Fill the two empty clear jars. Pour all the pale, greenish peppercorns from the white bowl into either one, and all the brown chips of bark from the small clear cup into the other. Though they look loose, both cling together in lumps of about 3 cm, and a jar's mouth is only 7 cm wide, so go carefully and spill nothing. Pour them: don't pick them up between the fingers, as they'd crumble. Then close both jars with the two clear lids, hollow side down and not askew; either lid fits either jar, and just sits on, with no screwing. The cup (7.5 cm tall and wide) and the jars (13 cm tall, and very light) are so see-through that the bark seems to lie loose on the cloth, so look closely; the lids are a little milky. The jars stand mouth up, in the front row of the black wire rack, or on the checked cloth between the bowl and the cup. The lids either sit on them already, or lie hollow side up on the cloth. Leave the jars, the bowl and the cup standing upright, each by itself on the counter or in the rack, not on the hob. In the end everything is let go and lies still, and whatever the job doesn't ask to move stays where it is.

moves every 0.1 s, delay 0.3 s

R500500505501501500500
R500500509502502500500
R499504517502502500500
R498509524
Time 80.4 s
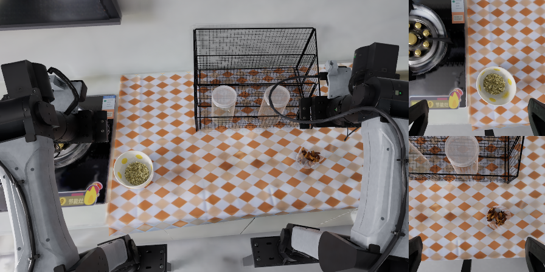C562 R569631336499588547600500503098 L430632327497589545600501506098

R495515531
R494519535499502500500
R493520536
R493519537
R493519537500503500500
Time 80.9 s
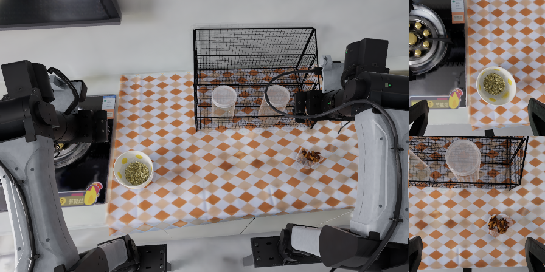C562 R568634343498588548600500504098 L430632327497589545600501506098

R493518537
R493518537500503499500
R493516538
R493513538501502499500
R493511540502502500500
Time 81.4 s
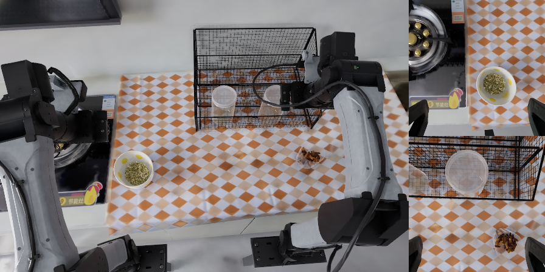C562 R564644356498590544600501504098 L430632327497589545600501506098

R496503530503502500500
R496503526503502500500
R496502523502502499500
R495502525502502499500
R496502520
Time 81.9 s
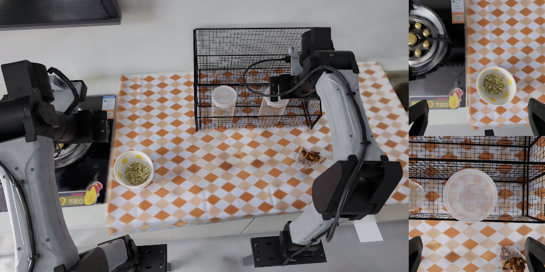C562 R562652368498591541600500503098 L430632327497589545600501506098

R497503515
R498501513
R497500514
R497501515501501500500
R497501514
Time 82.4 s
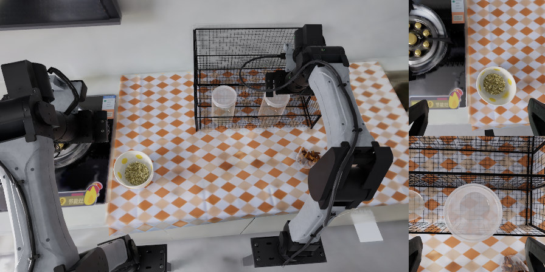C562 R560655374499591541600500503098 L430632327497589545600501506098

R497501513
R496501511
R497500510
R497498509
R498497507
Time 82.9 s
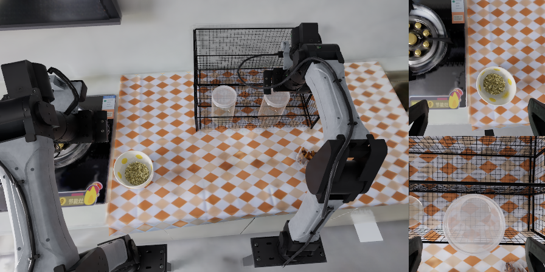C562 R560657377499591541600500502098 L430632327497589545600501506098

R499496506
R499496506
R499496505
R499498504
R499499502
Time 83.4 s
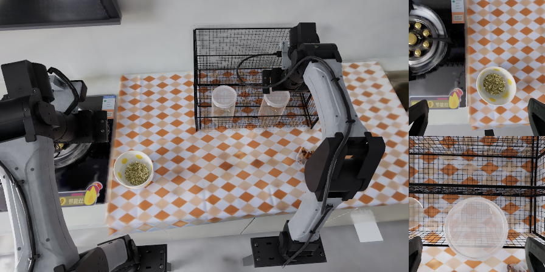C562 R559658379499591541600500502098 L430632327497589545600501506098

hold
hold
hold
hold
R501502503501499500500
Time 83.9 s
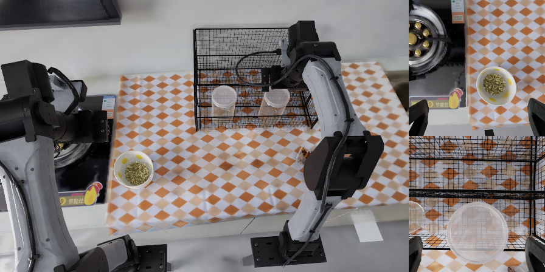C562 R559657380499591542600500502098 L430632327497589545600501506098

R501504507503499500500
R503513507503499500500
R504521505
R504523500
R503518498
R502513497500499500500
R502512495
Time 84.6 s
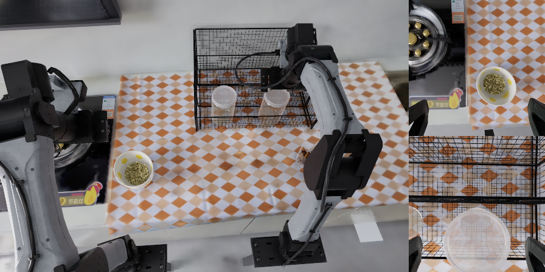C562 R559661382499590544600500501098 L430632327497589545600501506098

R502510494
R502509494499499500500
R502507493
R502506493
R502507492499499500500
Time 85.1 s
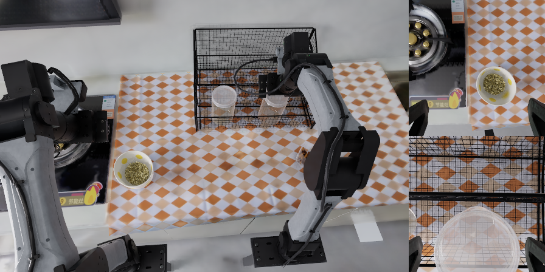C562 R559667382499591542600500501098 L430632327497589545600501506098

R502503492
R502498494
R503498495
R503498495
R502498494
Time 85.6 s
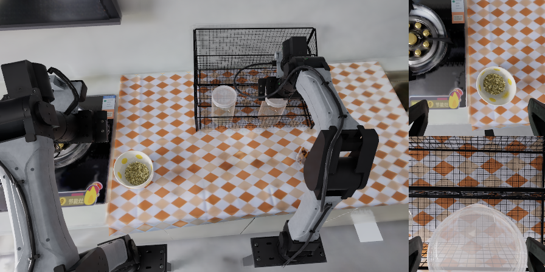C562 R559670381499591541600500502098 L430632327497589545600501506098

R502497494
R502495496
R501494498
R500496499
hold
R499502500
R499502500
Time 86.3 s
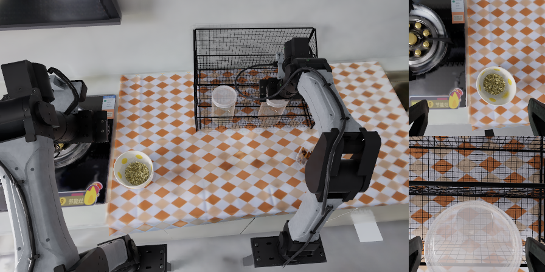C562 R560669380500591541600499502098 L430632327497589545600501506098

R500502500
R500502500
R499502500
hold
R500502500
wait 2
R500502500499500500460
R500502500499500500460
R500502500499500500460
R500502500499500500460
R500502500499500500460
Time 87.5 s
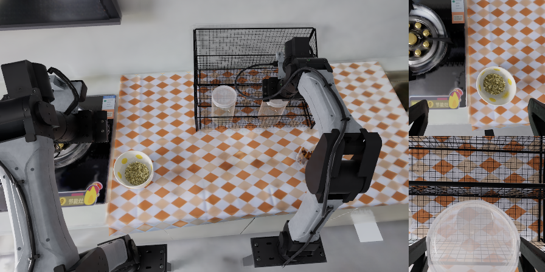C562 R560669379499591542600500502081 L430632327497589545600501506098

R499501499
R499501497498500500490
R499499496
R500496496
R500493495497501500490
R500489494497501500490
R499481496
R499476498499502500490
R497473495501503500490
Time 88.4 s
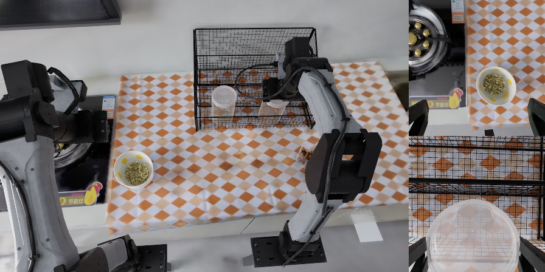C562 R560668379499592540600500502081 L430632327497589545600501506098

R496475491502505500490
R493483478501505500490
R489482468503505500490
R486485459504505500490
R487489457504505500490
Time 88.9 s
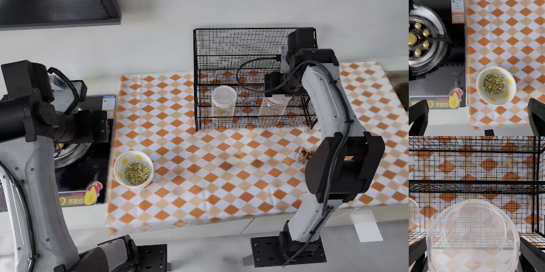C562 R559662377500592540600500501081 L430632327497589545600501506098

R488497462505505499490
R489503467505505499490
R490510470505505499490
R490512474506505500490
R492516478507505500490
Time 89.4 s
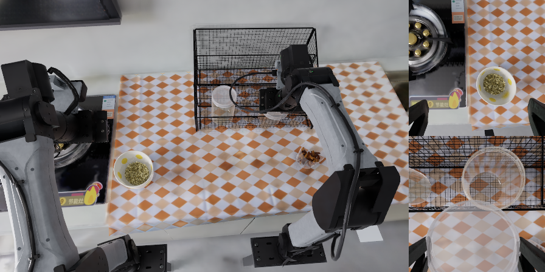C562 R553661360500592539600501499081 L430632327497589545600501506098

R492519482507505500490
R493522487508504500490
R493525491508504501490
R494528495508504501490
R495529499508504501490
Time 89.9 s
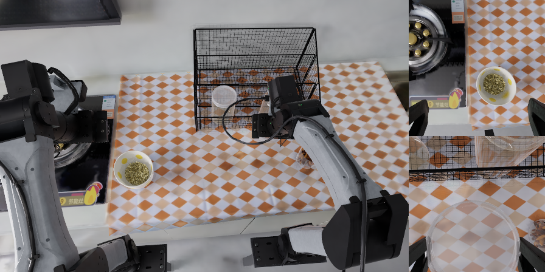C562 R549671347501592539600501497081 L430632327497589545600501506098

R495530503509504500490
R496530506509503500490
R497516509509503500490
R498514512508503501490
R498515512507503500490
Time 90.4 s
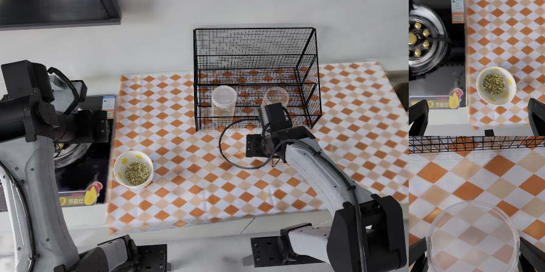C562 R547687340501592539600501496081 L430632327497589545600501506098

R499521507505502500490
R501521502502502499490
R501514503
R501510504502502499490
R501509503
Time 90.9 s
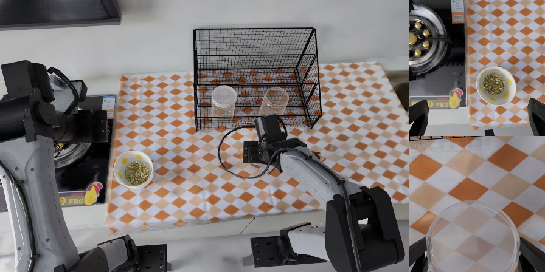C562 R546696340500591542600502495081 L430632327497589545600501506098

R502509501
R502509499500502498490
R502509499
R502509499
R502507499
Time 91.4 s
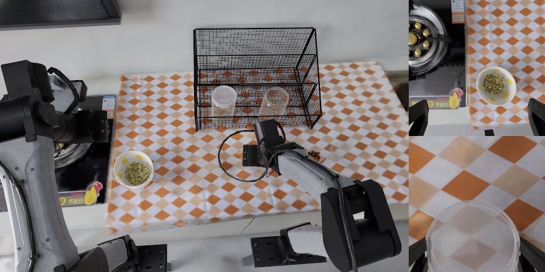C562 R546700339500591541600502495081 L430632327497589545600501506098

R502504500
R501501502
R501501503
R501501502
R502501501
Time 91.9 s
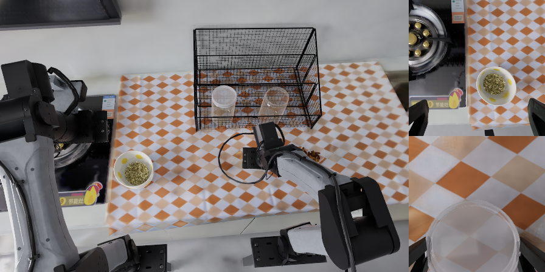C562 R546703338501592540600501495081 L430632327497589545600501506098

hold
hold
hold
hold
hold
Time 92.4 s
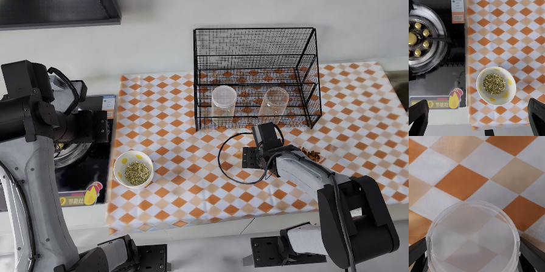C562 R547703339503591541600500494081 L430632327497589545600501506098

R499500500499499500518
R500500500499499500518
R499500500499499500516
hold
hold
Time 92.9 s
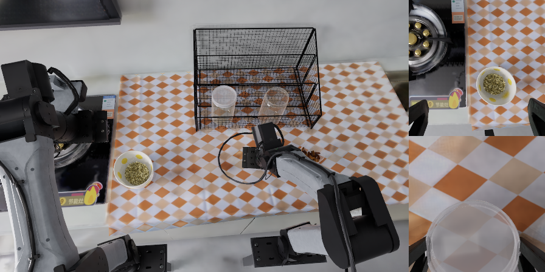C562 R547703339503591542600500493089 L430632327497589545600501506098

hold
R500498497498499500500 L501499503501498500500
R501496493496499499500 L502499507502496500500
R501486494497497500500 L510501513503497500500
R499476498499496500500 L516503518504498500500
R498463502504492502500 L524505522504500500500
R497454504508489504500 L528506524504500500500
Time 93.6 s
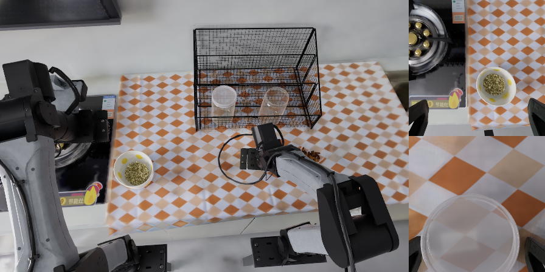C562 R547704337504592538600498494097 L430632328496589545600501507098

R500452502510486506500 L531506526504500500500
R503454499512484506500 L532508528504500499500
R508459496513482506500 L531508528504500499500
R510462494514480506500 L532508528504500499500
R515468491515479506500 L532507528504500499500
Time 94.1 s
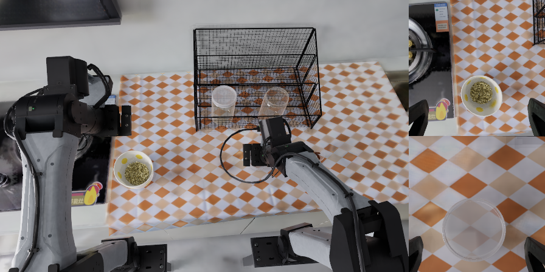C562 R547691338497589545600502503097 L443635335499588547600500501098

R517474488515478505500 L533507528504500499500
R519482486515477504500 L533507528504500499500
R519485486516477504500 L533507528504501499500
R520489486517477503500 L534506528505501499500
R520491487518477502500 L534504528505501499500
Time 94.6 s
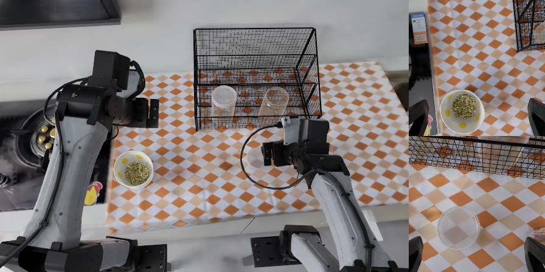C562 R558677337484578560598505519097 L457640343503588548600500495098

R520493487519478502500 L535502529506501499500
R520496488519478502500 L535500530506501499500
R520499488518479502500 L535498530507501498500
R520498490519480502500 L536498530507501498500
R520495493521482501500 L536499529506501498500
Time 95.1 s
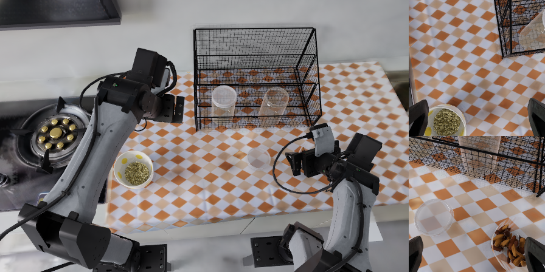C562 R574674332475567570595502532097 L472647351505588548599500489098

R520493495523483501500 L537499530506502498500
R516495496523484501500 L537500529506502498500
R512498496523484502500 L536500528506502499500
R511503497519489506500 L536501527505502499500
R512507498514493511500 L537501528505502499500
